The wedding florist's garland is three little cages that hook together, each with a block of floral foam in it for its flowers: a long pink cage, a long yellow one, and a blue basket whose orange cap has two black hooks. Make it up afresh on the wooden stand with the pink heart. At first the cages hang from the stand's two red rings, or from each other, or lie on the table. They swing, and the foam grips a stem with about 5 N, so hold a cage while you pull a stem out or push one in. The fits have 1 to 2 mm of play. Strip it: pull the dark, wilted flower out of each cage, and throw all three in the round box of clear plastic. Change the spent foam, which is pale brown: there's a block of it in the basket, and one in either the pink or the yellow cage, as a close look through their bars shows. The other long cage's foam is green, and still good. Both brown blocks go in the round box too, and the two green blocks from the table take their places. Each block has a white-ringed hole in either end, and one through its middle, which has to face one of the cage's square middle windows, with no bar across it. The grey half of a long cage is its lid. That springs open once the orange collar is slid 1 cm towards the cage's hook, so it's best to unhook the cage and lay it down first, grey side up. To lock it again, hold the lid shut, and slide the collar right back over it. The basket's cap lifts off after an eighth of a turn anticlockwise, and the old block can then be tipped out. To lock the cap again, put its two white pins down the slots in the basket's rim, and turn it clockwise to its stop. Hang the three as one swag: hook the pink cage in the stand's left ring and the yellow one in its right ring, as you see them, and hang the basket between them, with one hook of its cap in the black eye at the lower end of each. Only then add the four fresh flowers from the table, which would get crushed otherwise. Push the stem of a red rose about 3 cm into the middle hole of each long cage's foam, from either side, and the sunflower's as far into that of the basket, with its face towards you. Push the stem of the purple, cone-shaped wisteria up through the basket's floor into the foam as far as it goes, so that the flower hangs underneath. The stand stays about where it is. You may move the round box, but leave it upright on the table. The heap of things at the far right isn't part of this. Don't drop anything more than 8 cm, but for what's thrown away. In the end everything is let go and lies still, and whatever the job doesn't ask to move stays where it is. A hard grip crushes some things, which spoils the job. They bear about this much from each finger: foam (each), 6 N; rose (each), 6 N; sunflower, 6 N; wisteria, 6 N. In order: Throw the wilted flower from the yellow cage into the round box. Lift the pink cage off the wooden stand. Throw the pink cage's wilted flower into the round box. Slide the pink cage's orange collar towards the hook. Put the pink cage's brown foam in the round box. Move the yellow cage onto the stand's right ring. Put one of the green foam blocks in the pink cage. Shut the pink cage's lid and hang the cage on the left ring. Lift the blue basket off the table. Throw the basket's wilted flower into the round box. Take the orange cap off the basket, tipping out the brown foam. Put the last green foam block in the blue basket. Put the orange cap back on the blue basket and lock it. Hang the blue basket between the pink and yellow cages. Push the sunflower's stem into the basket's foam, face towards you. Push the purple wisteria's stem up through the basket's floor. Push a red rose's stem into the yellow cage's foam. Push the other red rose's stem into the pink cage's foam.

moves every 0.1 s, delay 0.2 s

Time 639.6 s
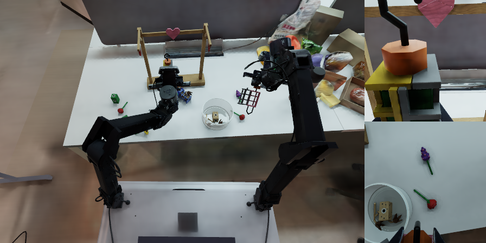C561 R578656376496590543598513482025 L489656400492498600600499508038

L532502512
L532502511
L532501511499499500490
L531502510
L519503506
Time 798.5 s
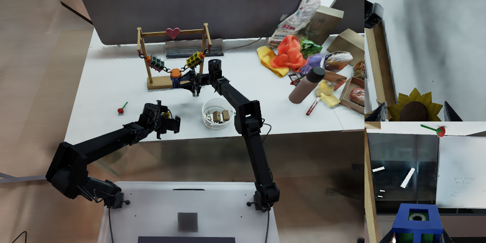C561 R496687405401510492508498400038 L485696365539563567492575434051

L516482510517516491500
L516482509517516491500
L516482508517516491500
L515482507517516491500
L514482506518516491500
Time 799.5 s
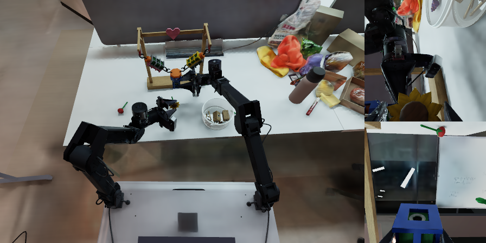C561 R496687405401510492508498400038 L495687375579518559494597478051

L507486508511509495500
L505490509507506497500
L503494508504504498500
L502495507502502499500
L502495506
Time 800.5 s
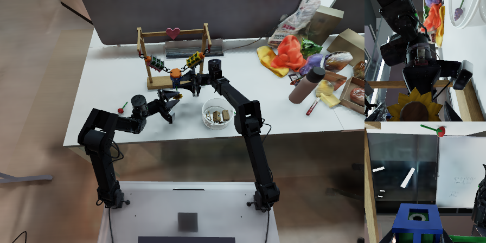C561 R496687405401510492508498400038 L498683383587503549500600495051

L502497499
L502497499
L502497499
L501498499
L501498499
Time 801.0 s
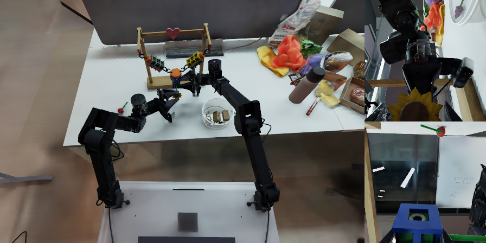C561 R496687405401510492508498400038 L497683384587502549500600495051

hold
hold
L500497502
L500496505
L500497504
L500501502
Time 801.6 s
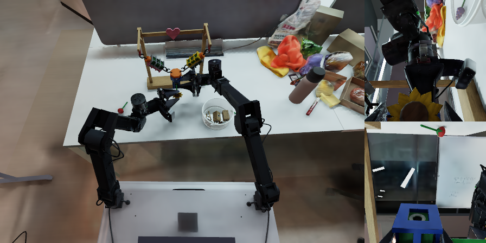C561 R496687405401510492508498400038 L498681384587501548501600496051

L500503501
L499502501
L499502501
hold
hold
hold
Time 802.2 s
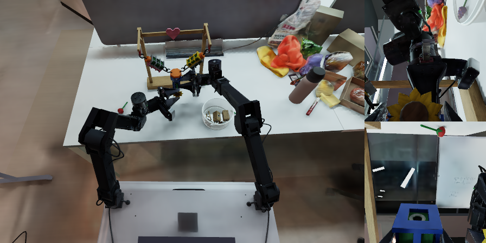C561 R496687405401510492508498400038 L498681385588502548501600496051

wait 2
L498501502
L497502503
L498502505
L500500506500499500500
L500499504
L500500502
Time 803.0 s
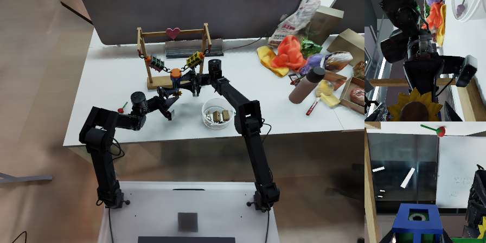C561 R496687405401510492508498400038 L497682387587502549501600495051

hold
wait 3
L500500505500498500500
L501500508
L500500511501498500500
L500500510
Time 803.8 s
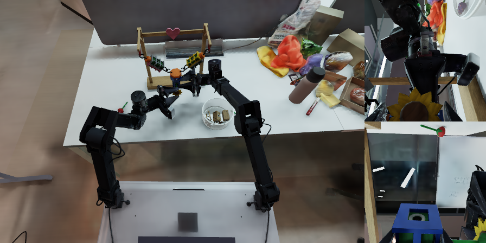C561 R496687405401510492508498400038 L497682388587502550501600495051

L499500510
R499499498 L499500507
R498499496 L498500507500498500500
R498499496 L498500510500497500500
R498500496 L497500512500496500500
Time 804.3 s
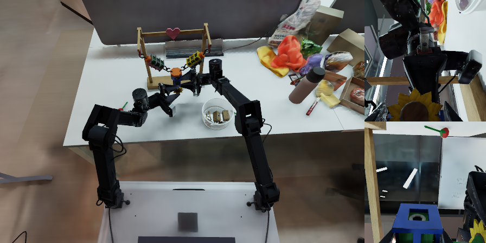C561 R497687406401510494506499400038 L498682391587501549501600496051

R499499496 L496500513500496500500
R499499496 L495500511500496500500
R499499496 L495500509500495500500
L495500506500496500500
L496500505500497500500
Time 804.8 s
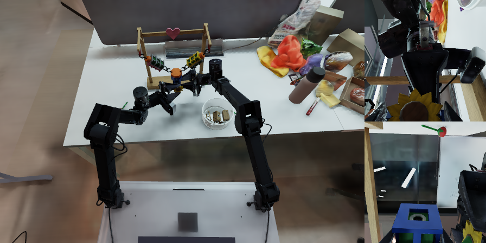C561 R497687405401510493507499400038 L499682393588501548501600496051

L496500505500497500500
L496500505500497500500
L496500505500497500500
L497500504
L498500503
L498500502
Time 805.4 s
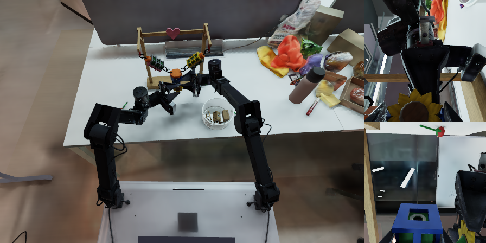C561 R496687405401509492508498400038 L498682394587501550501600496051

L498500501
hold
hold
hold
hold
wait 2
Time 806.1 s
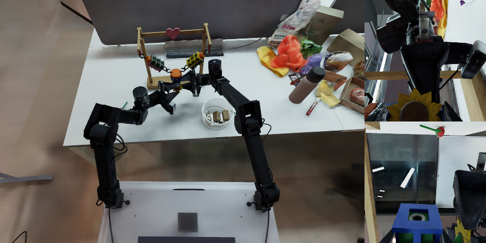C561 R496687405401509491508498400038 L497682395586501551501600496051

L502500499501500500500
L503500499502500500500
L503499499502500500514
L503499499501501500513
L505500496501503500508
L507500493501505500500
L507499492501505500500
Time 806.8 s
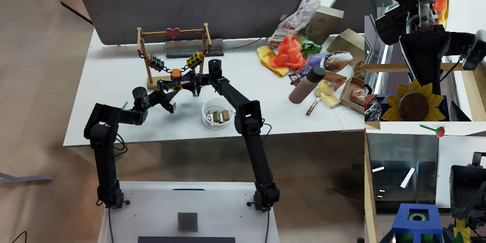C561 R496687405401509492508498400038 L496682397583501556501600497062

L507499493501505500500
L505499495501503501500
L502499497
L491500488
L480500478
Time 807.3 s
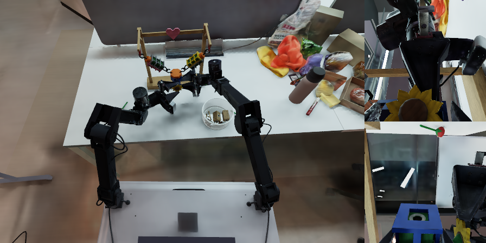C561 R496687405401509492508498400038 L497682395585501553501600498063

L480497478
R499499501501502500490 L488495490
R499497500502503500490 L496497497
R499497500502502500518 L500499498
R499498500501500500518 L500498498
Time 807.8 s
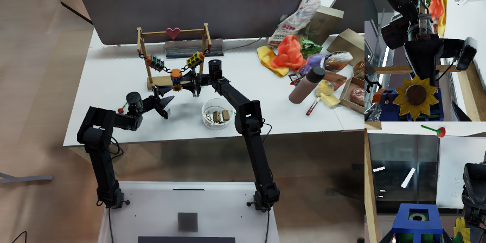C561 R496687405401510493507499400038 L491682389585501553500600497063

R499499499500500500515 L500498499
R499501499
R499502499
R499502499
R499502500
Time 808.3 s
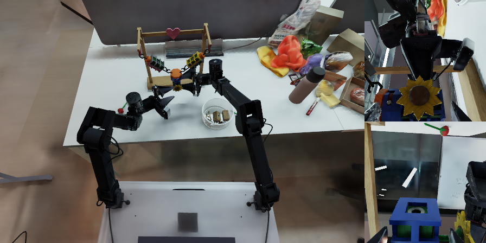C561 R496686405401510494506501400054 L491682388585501553500600498063

R499502500
hold
R515500501
R530499502
R535498502
R537500509497505498500 L496503504506502501500
R534505513494509495500 L492505509512503503500
R524506511494508495500 L492506509511502503500
R525507513493510493500 L493505506513502504500
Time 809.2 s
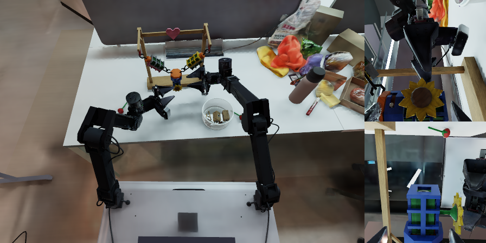C561 R509686408401511499501497400054 L491682389586499551500600502063

R530507516492513492500 L496504503517503504500
R522504512494510494500 L497503502513502503500
R525505513493511494500 L497503503513502503500
R528509514491512492500 L496502504517503504500
R530510515490515491500 L495505504519503505500
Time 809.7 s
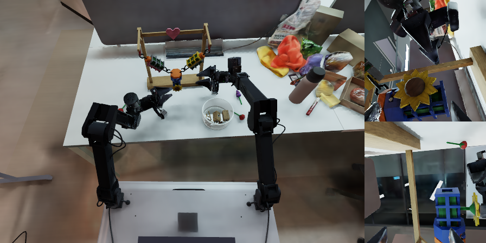C561 R521689414403522513484488402054 L489683391588494546495597523063

R531511515490516490500 L496504504520503505500
R531513513489516490496 L496503505520503505500
R529514510488515490500 L496503505520503505500
R527512508488515490500 L496504505520503505496
R527511507489516490500 L496504506520503505500
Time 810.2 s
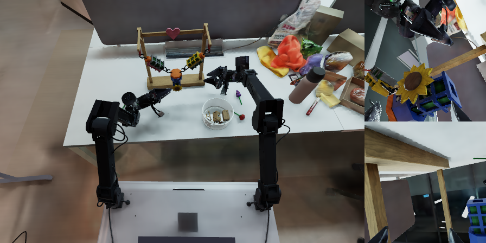C561 R533694420413540529460479411052 L487684392592488538490585552063

R527511504489516489500 L496504507520503505500
R527512502489516489500 L497504507519503505500
R527514499488515489500 L497504508519503505500
R527515497487515489500 L497504508519503505500
R528514494488515488500 L496504509519503504500
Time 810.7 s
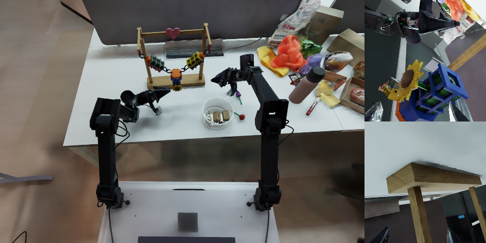C561 R545699423431560541436476427051 L486685395595485526489563577060

R528510493489515488500 L496504510519503504500
R529509490489515488495 L496505510519503504500
R530511487488515488495 L496504510519502505500
R531510485488515487500 L497504511519502505500
R532509483488515487500 L497504513519503505500
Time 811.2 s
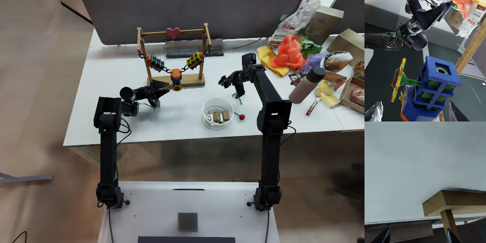C561 R556704421454578543418480447048 L485685399598486515491534593060

R532507481488514487500 L497506512517503504500
R530506481489512489500 L497506510514502503500
R525505484491509491500 L497504508511501502500
R520502487493507493500 L498503506506500501500
R516500488495506494500 L498503504
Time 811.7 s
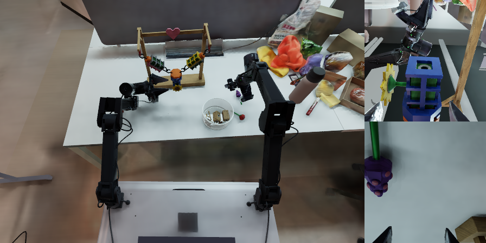C561 R569706414479591536406491466046 L484686403599490506495506600060

R514500490495505495500 L499503503
R513501491496504496500 L499503503
R511503491496503496500 L499503503
R511503491496503496500 L499503503
R510502492496503497500 L499502503
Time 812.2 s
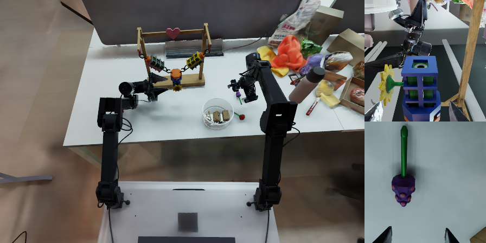C561 R575706411488594533404497473046 L483686404599491505495501600060

R510502492496503497500 L499500503
R509502493496503497500 L499499502
R506501495497502498500
R504501496
R503503496
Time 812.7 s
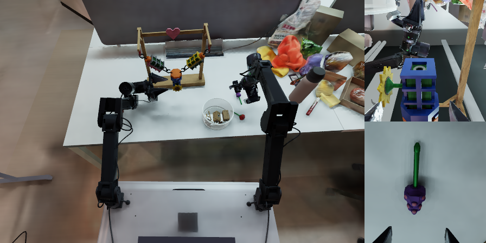C561 R578705409493595530403500476046 L483687404599491505495502600060

R503503497
R503503497
R503503497
R502503497
R501503499
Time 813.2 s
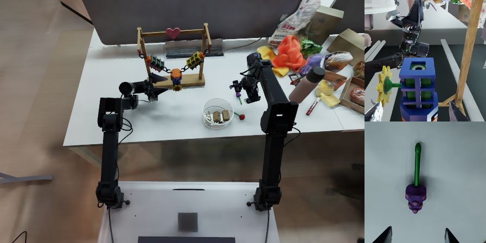C561 R578705409493595530403501476046 L483687404599490506494502600060

R501502499
hold
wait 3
R501515503499501500500 L509499501501500501500
R501527505498502500500 L515498501
R501528506498502500500 L516496501502500500500
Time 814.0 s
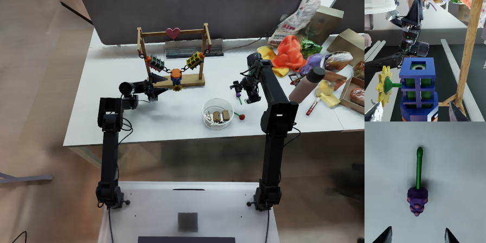C561 R579705408494596529403501477046 L483687404599490506494502600060

R501521506499501500486 L518493500504499500500
R500515507501501500486 L517493501504499501500
R499512507501501500492 L516493501503500501500
R499506505 L509495500502500500470
R499502503 L503496499502500500470
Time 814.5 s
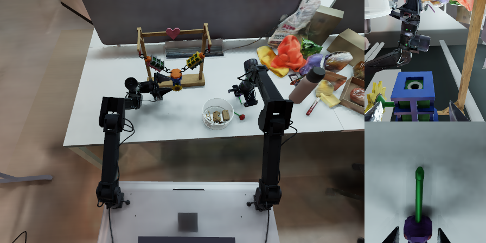C561 R579717410495597525402500479033 L491687405599491507493501600060

R499498503 L500495499502500500482
R499498503 L500496499501501500492
R499498503 L500496498501501500492
R499498502 L500495498501501500492
L500496498501501500463
